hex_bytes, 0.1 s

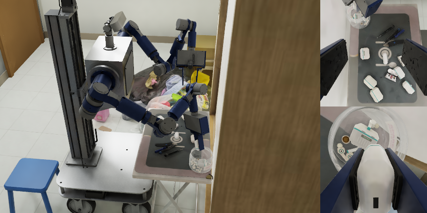R 200 1162 1339, 18 93 -33, 44 -37 -81, 20. L 155 945 1598, -6 82 -57, -99 1 11, 63. Camera 1279, 0 56 83, 100 0 0

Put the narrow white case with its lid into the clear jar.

81C7FE971800800800FFF800800800800800800439
